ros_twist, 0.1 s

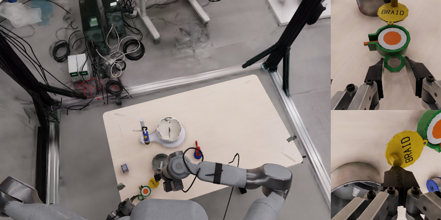R 309 51 61, 6 37 -93, -40 86 32, 4. L 211 120 41, 64 -46 -62, -58 -81 0, 27. Camera 35 15 1315, 46 1 -89, 6 -100 2

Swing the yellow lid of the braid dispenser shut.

right_twist: {linear: {x: -0.047, y: -0.040, z: -0.003}, angular: {x: 0.00, y: 0.00, z: 0.00}}
right_gripper: {position: 0.003}
left_twist: {linear: {x: 0.000, y: 0.000, z: 0.000}, angular: {x: 0.00, y: 0.00, z: 0.00}}
left_gripper: {position: 0.000}
